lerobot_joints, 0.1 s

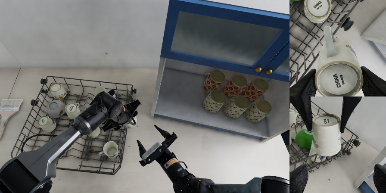R joints 66 85 -19 48 -52 -43, 251 -61 183, 85 45 -26, 52 -78 34, 83. L joints -39 106 -88 -3 61 -72, 319 21 192, 22 -21 -95, 51 -81 30, 54. Camera 11 -2 871, 52 -7 -85, -6 -100 4
{"right_j1.pos": 66.5, "right_j2.pos": 85.5, "right_j3.pos": -19.0, "right_j4.pos": 48.4, "right_j5.pos": -52.3, "right_j6.pos": -42.7, "right_grip.pos": 83, "left_j1.pos": -39.1, "left_j2.pos": 105.6, "left_j3.pos": -88.3, "left_j4.pos": -3.3, "left_j5.pos": 60.9, "left_j6.pos": -72.2, "left_grip.pos": 54}

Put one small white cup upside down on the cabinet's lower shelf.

{"right_j1.pos": 66.5, "right_j2.pos": 85.5, "right_j3.pos": -19.0, "right_j4.pos": 48.4, "right_j5.pos": -52.3, "right_j6.pos": -42.7, "right_grip.pos": 83, "left_j1.pos": -41.2, "left_j2.pos": 105.7, "left_j3.pos": -89.9, "left_j4.pos": -4.0, "left_j5.pos": 60.2, "left_j6.pos": -74.7, "left_grip.pos": 41}
